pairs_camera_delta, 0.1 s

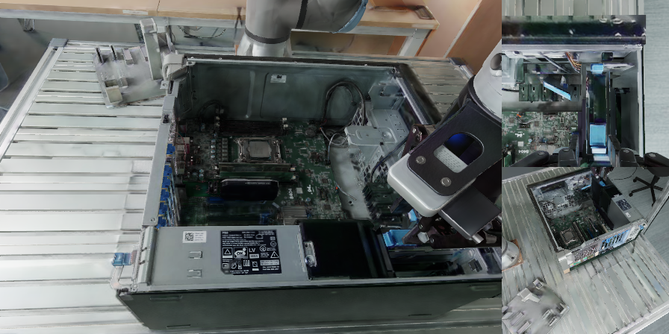R 180 61 355, -8 62 78, 5 78 -62, 32. Camera 494, 8 -62 -78

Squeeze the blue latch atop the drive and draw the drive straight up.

position x=+1 y=+5 z=-1
